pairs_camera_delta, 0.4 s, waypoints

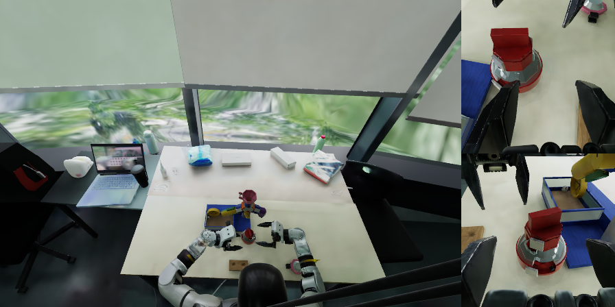R 129 365 931, -94 7 32, 17 -73 66, 74. L 40 391 911, 84 28 46, 16 69 -71, 46. Camera 1016, 0 -70 -71

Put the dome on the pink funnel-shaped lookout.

R: position x=-29 y=-74 z=-87 rotation rx=+6.5 ry=+1.7 rz=-12.1 grip=-1 | L: position x=+47 y=+93 z=-28 rotation rx=+1.0 ry=+3.4 rz=+5.0 grip=+1
